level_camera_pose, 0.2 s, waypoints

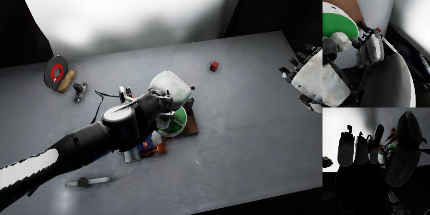R 321 421 251, -22 96 15, 63 26 -73, 35, tips 43 104 69, 46 44 74, 27 74 4, 40 74 -9, 51 73 -27. L 21 537 233, 42 86 -28, 55 0 83, 27, tips 35 -99 70, 35 -45 71, 12 -75 5, 24 -77 -10, 38 -77 -26. Camera 640, 0 90 43, 100 0 0
R580605313478596515563526427035t500500500i500500500m500500500r500500500l500500500 L505634308542586472555500583027t500500500i500500500m500500500r500500500l500500500

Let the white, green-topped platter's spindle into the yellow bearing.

R580605313478596515563526427040i500501500 L505636308542586472555501583000
